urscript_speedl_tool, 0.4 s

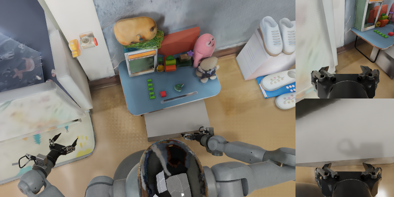R 248 1418 263, -37 86 36, 93 35 12, 96. L -437 1155 203, 23 60 77, 96 0 -28, 97. Camera 1545, -1 94 34, 100 1 0

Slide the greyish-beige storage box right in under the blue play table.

speedl(in_tool([0.146, 0.019, 0.063, -0.20, 0.37, -0.24]), a=5) # right
rq_move(0) # right
speedl(in_tool([0.000, 0.000, 0.000, 0.00, 0.00, 0.00]), a=5) # left
rq_move(0) # left
